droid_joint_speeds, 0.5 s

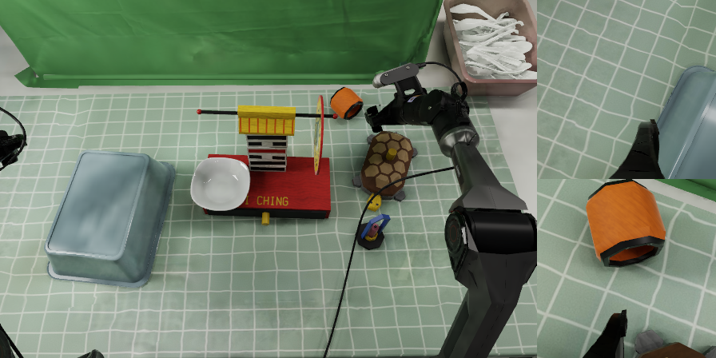R joints -3 121 -97 21 35 -40, 554 -275 115, 59 17 -79, 38 -92 9, 91. L joints 26 82 -80 -1 58 -1, 345 457 263, 52 24 -82, 41 -91 -1, 49. Camera 6 -30 848, 45 2 -89, 2 -100 -2

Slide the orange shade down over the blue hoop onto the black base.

[-0.01, 0.24, -0.25, 0.34, 0.12, -0.40, 0.09, 0.00, 0.00, 0.00, 0.00, 0.00, 0.00, 0.50]
